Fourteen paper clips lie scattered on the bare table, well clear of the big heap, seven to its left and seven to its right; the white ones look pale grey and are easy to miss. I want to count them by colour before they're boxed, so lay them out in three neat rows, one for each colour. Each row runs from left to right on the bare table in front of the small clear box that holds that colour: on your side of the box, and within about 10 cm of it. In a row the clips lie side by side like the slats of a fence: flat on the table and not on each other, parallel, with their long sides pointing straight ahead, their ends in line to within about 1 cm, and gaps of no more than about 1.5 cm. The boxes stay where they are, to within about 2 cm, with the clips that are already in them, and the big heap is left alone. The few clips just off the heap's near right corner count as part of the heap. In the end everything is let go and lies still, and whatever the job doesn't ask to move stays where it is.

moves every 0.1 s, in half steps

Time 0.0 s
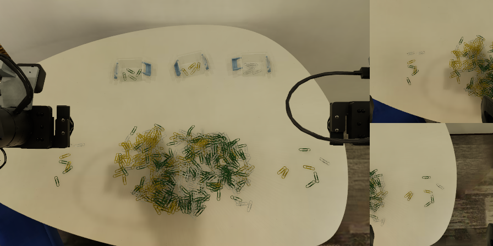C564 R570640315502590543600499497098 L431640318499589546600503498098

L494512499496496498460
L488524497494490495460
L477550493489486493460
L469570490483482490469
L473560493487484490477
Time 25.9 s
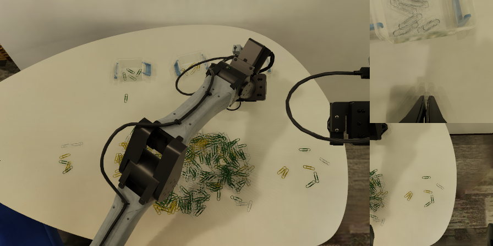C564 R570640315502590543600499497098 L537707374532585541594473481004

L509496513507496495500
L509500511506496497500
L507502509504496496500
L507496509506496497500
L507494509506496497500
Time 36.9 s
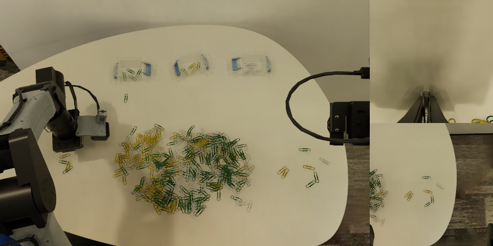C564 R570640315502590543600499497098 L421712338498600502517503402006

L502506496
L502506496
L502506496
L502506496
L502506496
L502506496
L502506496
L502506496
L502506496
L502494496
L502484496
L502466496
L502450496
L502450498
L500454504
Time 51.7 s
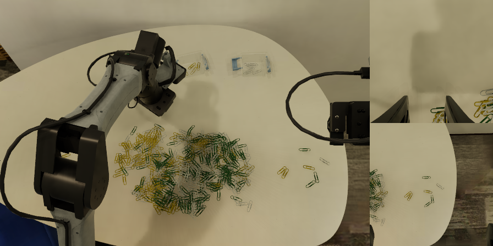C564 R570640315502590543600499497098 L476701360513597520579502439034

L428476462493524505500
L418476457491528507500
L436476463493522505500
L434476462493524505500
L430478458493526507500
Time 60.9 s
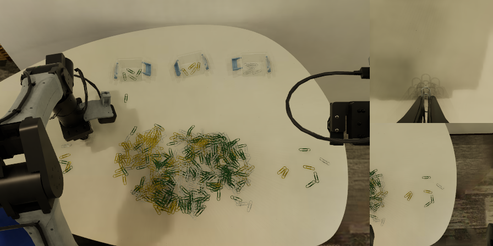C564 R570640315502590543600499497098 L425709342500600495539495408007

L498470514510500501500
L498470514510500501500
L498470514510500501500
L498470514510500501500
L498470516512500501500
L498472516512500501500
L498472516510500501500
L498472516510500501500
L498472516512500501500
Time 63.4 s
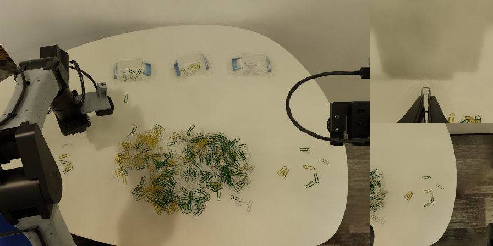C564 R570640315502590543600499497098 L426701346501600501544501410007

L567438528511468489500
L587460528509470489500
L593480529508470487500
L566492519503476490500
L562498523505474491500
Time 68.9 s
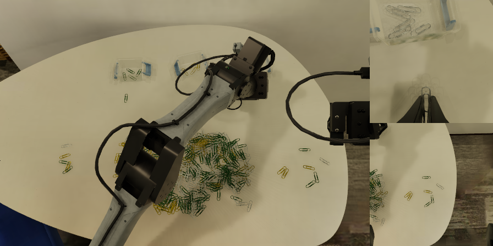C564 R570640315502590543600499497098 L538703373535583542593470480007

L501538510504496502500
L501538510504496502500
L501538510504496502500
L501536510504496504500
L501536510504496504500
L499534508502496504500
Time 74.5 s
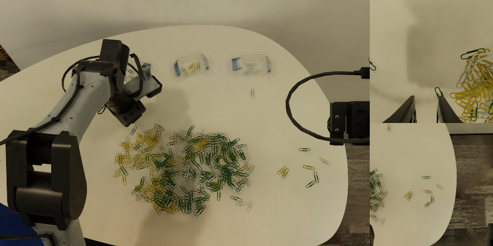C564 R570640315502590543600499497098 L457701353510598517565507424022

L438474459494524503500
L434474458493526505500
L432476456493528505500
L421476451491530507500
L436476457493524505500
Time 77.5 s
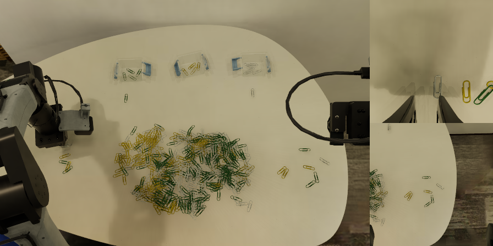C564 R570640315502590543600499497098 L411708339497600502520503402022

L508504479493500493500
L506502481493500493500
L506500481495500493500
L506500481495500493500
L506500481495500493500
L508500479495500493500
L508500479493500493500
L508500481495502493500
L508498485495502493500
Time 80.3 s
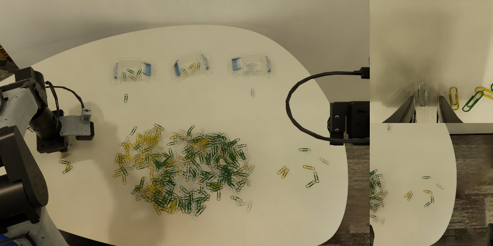C564 R570640315502590543600499497098 L412711336499600499521499402022

L502520504
L501518506
L502514504
L502514504
L502514504
L502512504
L502512504
L502512504
L502512504
L502514504
L502512504500502498486
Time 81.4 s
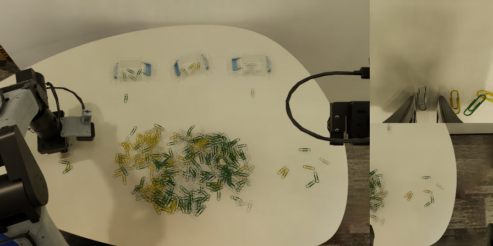C564 R570640315502590543600499497098 L412712336499600499521500402018

L502510502500502500486
L502510498500500500492
L502510496
L502510496
L502510496
L502510496
L502510496
L502510496
L502510496
L502480496
L502448496
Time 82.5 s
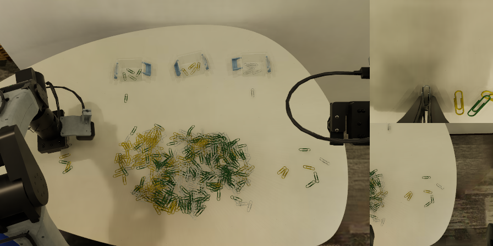C564 R570640315502590543600499497098 L412712337499600500520500402007

L510422501500494496500
L517396514507488495500
L539398530513480493500
L560406537515474494500
L574422540513474491500
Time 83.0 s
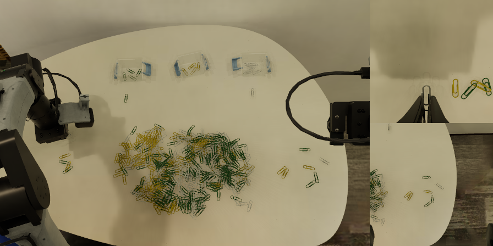C564 R570640315502590543600499497098 L415702339502600501527500404007

L586440544513472491500
L585454546513470489500
L585464546513468489500
L560468537513474491500
L560472539513474491500
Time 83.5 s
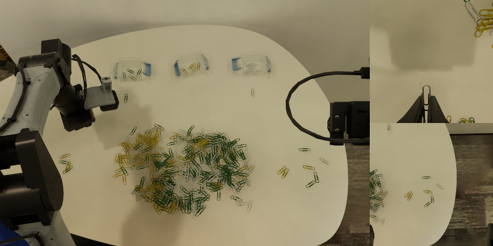C564 R570640315502590543600499497098 L432697346507600505540502408007

L565476546513472491500
L580476555515470490500
L567478550515478492500
L569484546515476492500
L569484546513472489500
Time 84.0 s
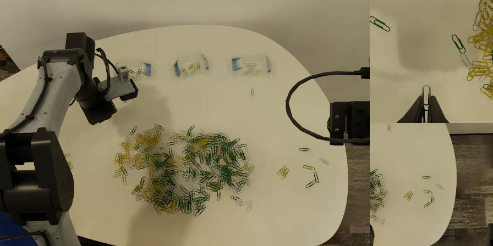C564 R570640315502590543600499497098 L444696351509599509551503414007

L581484551515470490500
L565484546513478489500
L569482546515476490500
L573480548515474488500
L585480554515470488500
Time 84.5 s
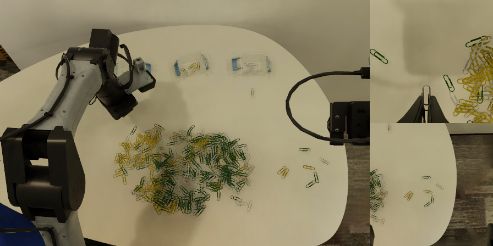C564 R570640315502590543600499497098 L457697355512598513562503422007

L569480546515478490500
L574480544513478487500
L576480543513474487500
L587480548516472486500
L570480540513478487500
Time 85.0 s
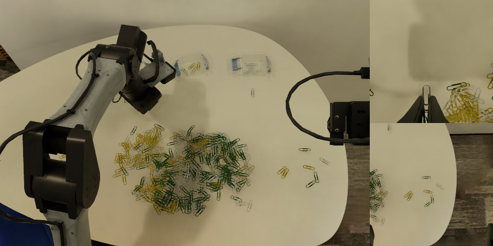C564 R570640315502590543600499497098 L471697359515597517571502429007

L574478540513478487500
L578476545516474486500
L591476548516470484500
L572478540515478488500
L576478541515478488500
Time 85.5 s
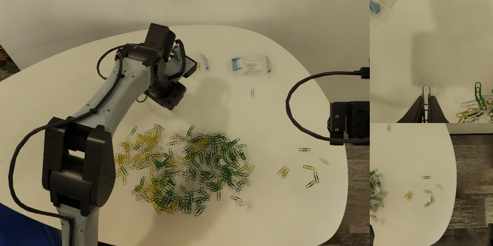C564 R570640315502590543600499497098 L485697362519596521578498438007

L576476543516474486500
L589474548516472484500
L570474542515478488500
L574476538515478488500
L576476539514474485500
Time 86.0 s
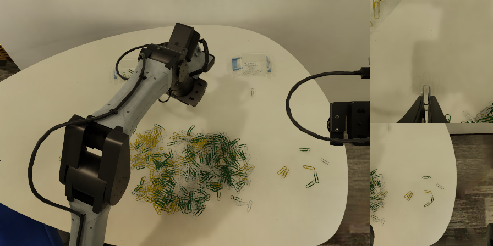C564 R570640315502590543600499497098 L498698365522594525585494447007

L590474544516470484500
L572474538515478488500
L575474534514478485500
L578474537514474483500
L592474542516472482500
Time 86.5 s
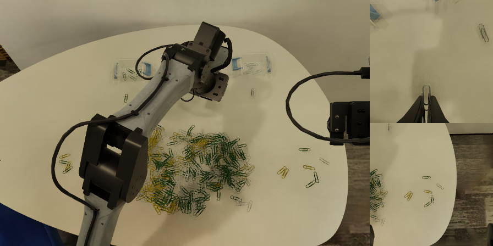C564 R570640315502590543600499497098 L512698369526592530590489457007

L571476534514478485500
L575482529514478485500
L577486533514474483500
L586486538514472481500
L583498535512468479500
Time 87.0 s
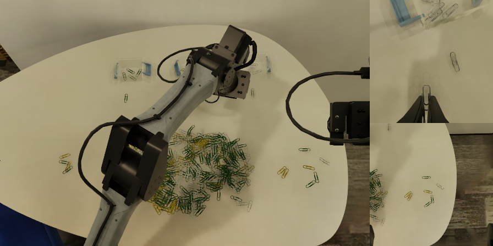C564 R570640315502590543600499497098 L526700371529590534593483467007

L571504528510468479500
L551502528510470481500
L533500532512472483500
L523496533512476485500
L517494530511482487500
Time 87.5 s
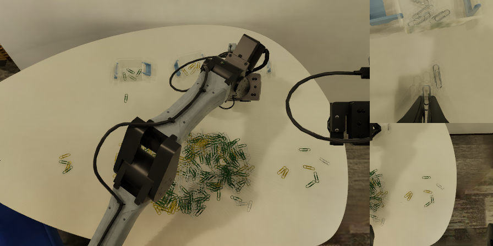C564 R570640315502590543600499497098 L533705372530588537595476481007

L513500524511488491500
L512506519511492495500
L510504519510492497500
L510500519510494497500
L510502519510494497500
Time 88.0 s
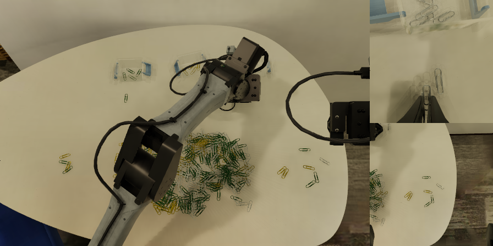C564 R570640315502590543600499497098 L533707372531587538595474483007

L510504517510496497500
L510504517510496497500
L510500517510496497500
L510494517510496497500
L510492517510496497500
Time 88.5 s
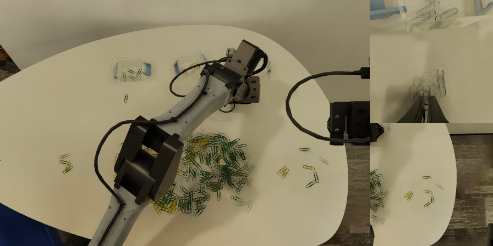C564 R570640315502590543600499497098 L533709372531587538595474483007

L510492517510496497500
L510492515510496497500
L508492515510496499500
L508490515510496499500
L510488517510496497500
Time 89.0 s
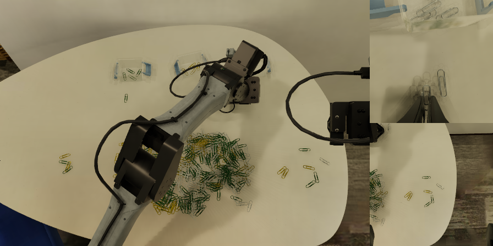C564 R570640315502590543600499497098 L533710372531587538595474483007

L510488517510496497500
L510488515510496497500
L510488515510496499500
L508488515510496499500
L508486515510496499500
L510486515510496497500
L510486515510496497500
L510486515510496497500
L510486515510496497500
L510486515510496497500
L509488513508496499500
L509488511506498499500
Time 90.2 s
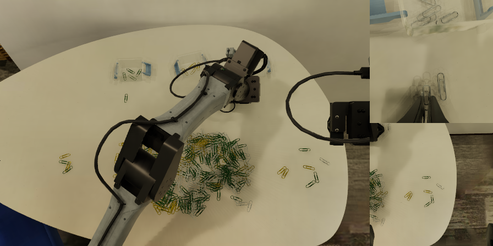C564 R570640315502590543600499497098 L533710373531586540595474484007

L507490509506498499500
L509488509506498499500
L509488509506498499500
L509488509506498499500
L509488509506498499500
L509492509506498499506
L509494509506498499506
L507494509506498499500
L505496511
L501480508506504503510
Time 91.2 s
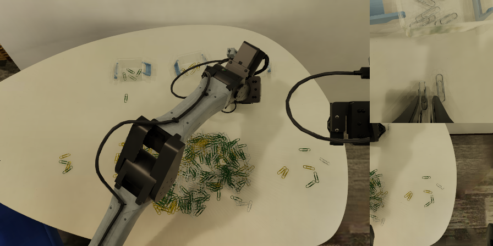C564 R570640315502590543600499497098 L534710373530586541595474484014

L499464506506510505510
L474444497505518513506
L449428486504526519500
L422438475502528520500
L409430472502526516500
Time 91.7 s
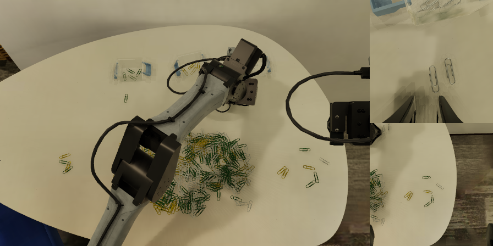C564 R570640315502590543600499497098 L530708370527589536595482476021

L402426475505524513500
L435432487507520507500
L440448481505522507500
L436460477503524508500
L421466465501526510500
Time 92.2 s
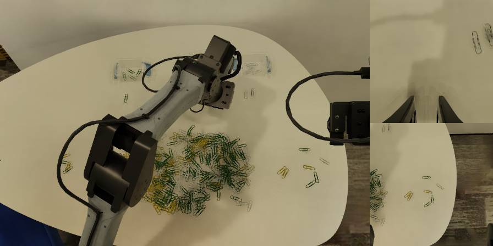C564 R570640315502590543600499497098 L512704365521593531593490465021

L442458479504520504500
L435452485506520505500
L434452483506522505500
L421460469503526506500
L440460477504520504500
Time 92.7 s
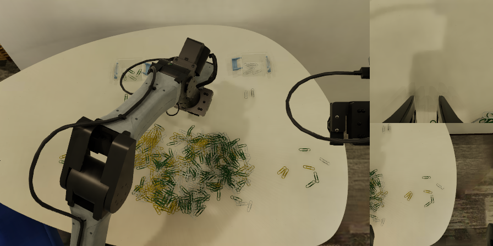C564 R570640315502590543600499497098 L498703360518595527590495457021

L438460479504522504500
L436462475502524504500
L421468465499526508500
L439466471502520504500
L437466473502522504500
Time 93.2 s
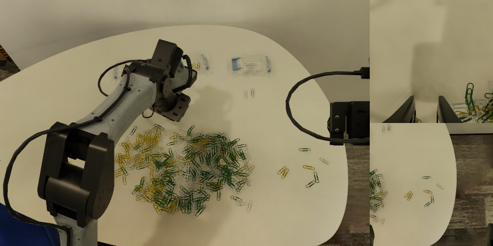C564 R570640315502590543600499497098 L484702357515596524586499449021

L435468469499524506500
L422470463497528508500
L439470469500522504500
L435470469500522504500
L436470465500524504500
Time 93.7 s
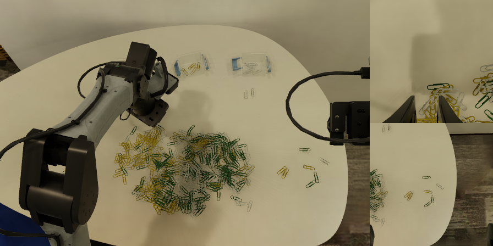C564 R570640315502590543600499497098 L471701352512597520580502440021

L424472459497528506500
L441472467498522504500
L439474467498524504500
L436476463498526504500
L424476455495528506500
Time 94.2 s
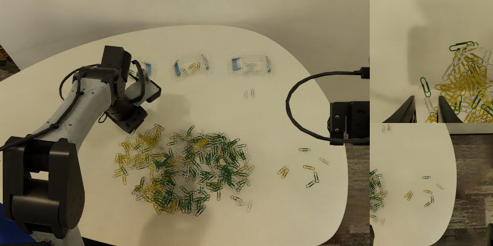C564 R570640315502590543600499497098 L458701348509598515573504431021

L440474463498522504500
L439474465498522504500
L438476461495526506500
L424478455493528507500
L438478461495522506500
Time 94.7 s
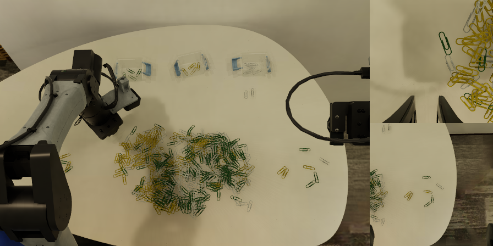C564 R570640315502590543600499497098 L444700343507599511565504424022

L436478459495522506500
L434478456493526505500
L423478453493528507500
L438478459495522506500
L438482459493524505500
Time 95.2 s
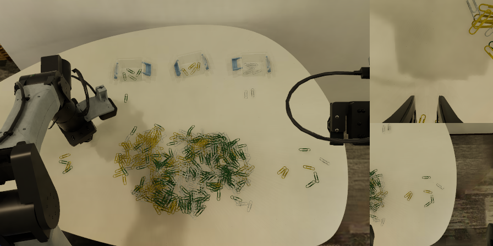C564 R570640315502590543600499497098 L429700338504600506557503418022

L438486457493528505500
L433490454491528505500
L446490460494522503500
L460502463492524503500
L474512467492528503500
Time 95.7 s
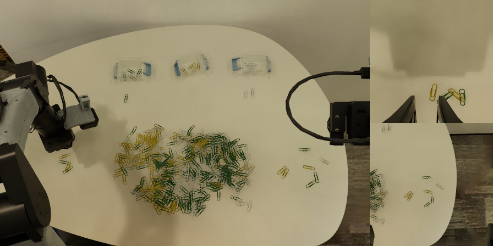C564 R570640315502590543600499497098 L418701334500600503547503412022

L477518469492528501500
L481518474492522501500
L486520480494514499500
L496522485496510500500
L502524486496508498500
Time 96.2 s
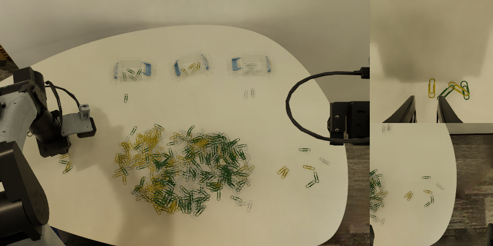C564 R570640315502590543600499497098 L415704332499600501538501408022

L501516488496506498500
L501516490
L501516488
L502516486
L502516486
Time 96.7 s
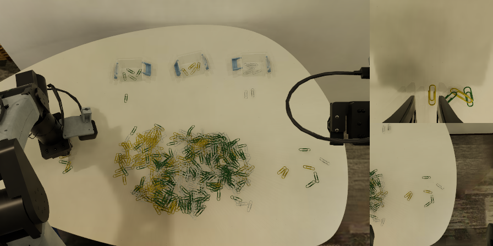C564 R570640315502590543600499497098 L415707332498600501537501407022

L501514488
L504510486
L504508486
L502504486
L504504486
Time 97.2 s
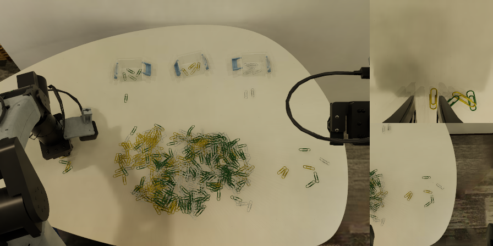C564 R570640315502590543600499497098 L415708332498600501537502407022

L504502484
L504504484
L504504484
L504504484
L504502484
L504502484
L504502486
L502502486
L502502486
L504502486
L504502486
L504500486
L502500486
L502500486
L504500486
L504500486
L504500486
L502500486
L502500486
L503500488
L503500488
L503500488
L503504490498500496494
L503508490498500496494
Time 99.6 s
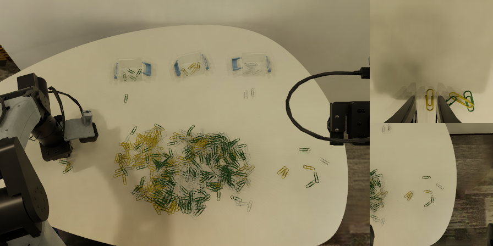C564 R570640315502590543600499497098 L415709331499600500536501407018

L503510492
L502512496
L502508498
L502506498
L502502496
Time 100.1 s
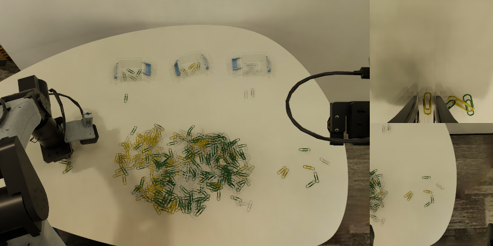C564 R570640315502590543600499497098 L415710331499600500537500407016

L502502496
L502502496
L502502496
L502502496
L502502496
L504502496
L504500498
hold
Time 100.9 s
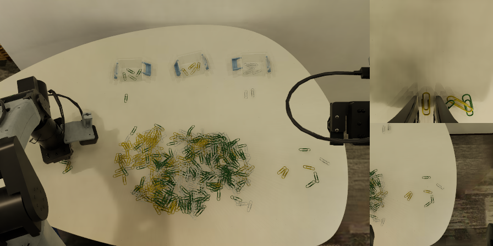C564 R570640315502590543600499497098 L415711330499600500536500407016

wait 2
L502504500
L502510500
L502512500
L500514500
L500510500
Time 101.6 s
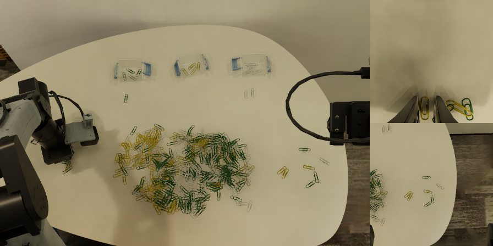C564 R570640315502590543600499497098 L415712330500600500536500407016

L500508502
L500508502
L500508502
L500508502
L500508502
L500508502
L500508502
L500508500500500500491
L500508500500500500491
L502508498
L502508496
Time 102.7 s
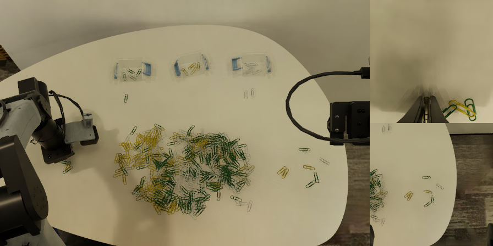C564 R570640315502590543600499497098 L415712331500600500536501407007

L502508496
L502508496
L502508496
L502508496
L502508496
L502508496
L502478496
L502450496
L513422506500492498500
L524396521506482499500
L544400537510474499500
L566412544512468497500
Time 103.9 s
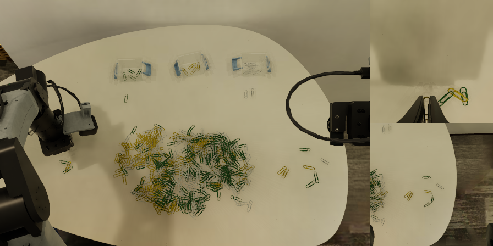C564 R570640315502590543600499497098 L418703334501600500542500409007

L579426547510464497500
L557442534508470497500
L554454538508466497500
L558468541508464497500
L571476550509462495500
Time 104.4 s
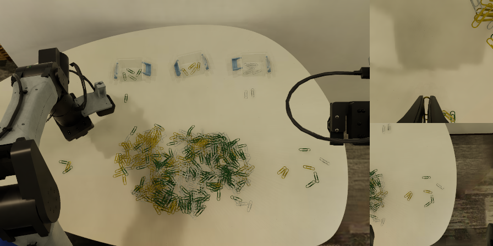C564 R570640315502590543600499497098 L430698341502600504556502417007

L561480545508470497500
L561480547509468495500
L561478551511464495500
L572476560513462495500
L561478549511470495500
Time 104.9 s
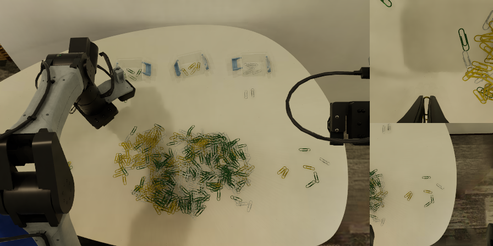C564 R570640315502590543600499497098 L443698349503600506568502427007

L565478551511468495500
L564478553511464495500
L574476563513462495500
L561476547511470495500
L562476543511468495500
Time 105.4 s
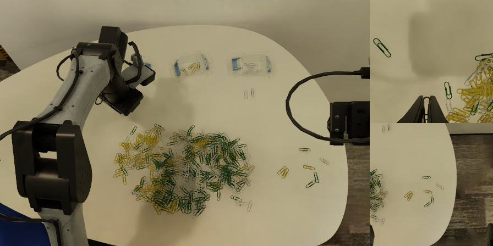C564 R570640315502590543600499497098 L456698356505599510578502438007

L563476545509466495500
L574476557511462493500
L561478545511470495500
L564480539509468495500
L564478541509466495500
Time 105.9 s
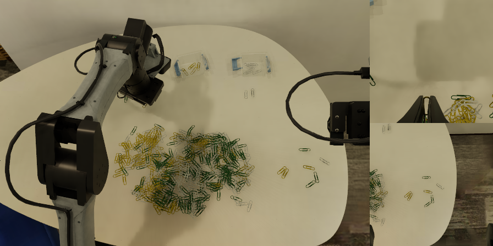C564 R570640315502590543600499497098 L469698364507599513588500452007

L574476555511462493500
L560478541509470495500
L561482535509468495500
L560488537507466495500
L569490546509462495500
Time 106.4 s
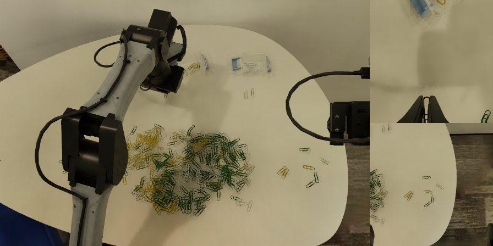C564 R570640315502590543600499497098 L482699372509598517595497468007

L554490536508470497500
L544502523507466495500
L528508517505464494500
L525508525507462495500
L517514526508466497500
